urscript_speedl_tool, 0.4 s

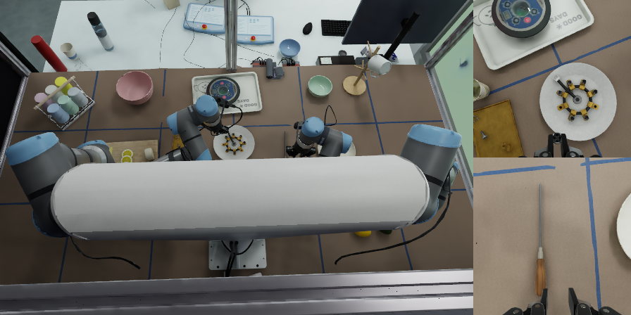R 304 1296 529, 0 100 0, 100 0 -5, 30. L -80 1213 620, 7 98 17, 94 -1 -35, 12. Camera 1438, 1 93 37, 100 -1 0

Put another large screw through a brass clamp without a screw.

speedl(in_tool([0.000, 0.000, 0.000, 0.00, 0.00, 0.00]), a=5) # right
rq_move(169) # right
speedl(in_tool([-0.012, 0.164, 0.207, 0.00, 0.63, 0.06]), a=5) # left
rq_move(255) # left
